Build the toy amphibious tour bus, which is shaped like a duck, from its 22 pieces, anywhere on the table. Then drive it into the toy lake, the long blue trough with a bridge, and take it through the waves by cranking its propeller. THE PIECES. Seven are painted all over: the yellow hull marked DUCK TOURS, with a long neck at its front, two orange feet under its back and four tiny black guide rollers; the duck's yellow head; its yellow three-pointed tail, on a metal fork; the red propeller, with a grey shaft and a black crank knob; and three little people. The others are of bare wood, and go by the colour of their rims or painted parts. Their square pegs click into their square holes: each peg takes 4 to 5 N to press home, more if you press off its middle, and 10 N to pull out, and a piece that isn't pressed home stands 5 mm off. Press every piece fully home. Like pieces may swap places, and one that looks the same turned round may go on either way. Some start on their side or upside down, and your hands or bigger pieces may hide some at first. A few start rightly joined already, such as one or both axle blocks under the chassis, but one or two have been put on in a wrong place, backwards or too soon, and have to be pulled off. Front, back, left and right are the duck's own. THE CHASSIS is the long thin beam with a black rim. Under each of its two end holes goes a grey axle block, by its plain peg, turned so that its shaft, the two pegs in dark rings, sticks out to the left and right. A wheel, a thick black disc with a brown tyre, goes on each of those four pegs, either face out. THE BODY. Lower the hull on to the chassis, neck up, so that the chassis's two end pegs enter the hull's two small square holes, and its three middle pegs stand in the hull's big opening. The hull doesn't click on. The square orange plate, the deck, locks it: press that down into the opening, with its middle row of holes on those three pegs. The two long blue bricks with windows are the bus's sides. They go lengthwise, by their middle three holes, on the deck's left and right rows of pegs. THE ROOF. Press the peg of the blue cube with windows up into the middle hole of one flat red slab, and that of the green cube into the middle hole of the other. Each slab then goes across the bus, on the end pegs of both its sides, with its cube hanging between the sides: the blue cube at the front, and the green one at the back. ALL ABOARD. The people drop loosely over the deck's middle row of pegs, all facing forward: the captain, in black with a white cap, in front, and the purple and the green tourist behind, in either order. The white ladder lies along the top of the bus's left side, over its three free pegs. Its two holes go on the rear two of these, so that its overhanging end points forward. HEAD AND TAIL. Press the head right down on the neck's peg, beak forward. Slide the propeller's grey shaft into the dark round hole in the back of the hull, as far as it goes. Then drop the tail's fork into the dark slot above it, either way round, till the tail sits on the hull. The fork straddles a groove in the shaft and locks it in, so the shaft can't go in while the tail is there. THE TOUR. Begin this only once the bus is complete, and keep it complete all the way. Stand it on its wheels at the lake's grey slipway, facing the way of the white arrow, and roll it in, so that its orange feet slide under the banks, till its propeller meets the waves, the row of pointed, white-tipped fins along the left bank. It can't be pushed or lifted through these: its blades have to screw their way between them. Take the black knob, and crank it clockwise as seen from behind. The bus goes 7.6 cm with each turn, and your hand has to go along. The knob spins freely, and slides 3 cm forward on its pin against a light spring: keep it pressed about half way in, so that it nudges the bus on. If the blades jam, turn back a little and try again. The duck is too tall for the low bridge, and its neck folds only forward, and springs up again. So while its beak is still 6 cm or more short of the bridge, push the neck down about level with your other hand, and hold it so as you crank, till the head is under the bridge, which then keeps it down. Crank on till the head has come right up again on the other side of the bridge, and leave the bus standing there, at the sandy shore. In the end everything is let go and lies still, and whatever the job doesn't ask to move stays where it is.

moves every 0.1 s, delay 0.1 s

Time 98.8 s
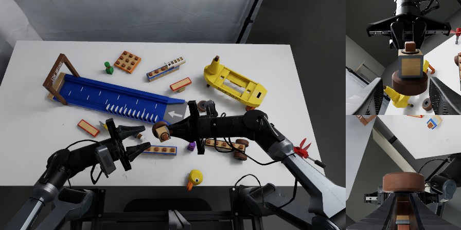C568 R504644297406535504523570432012 L486643292594498534526568432049

L515499505500497502500
L517496510500495501500
L513495512501495500500
L511496512501496500500
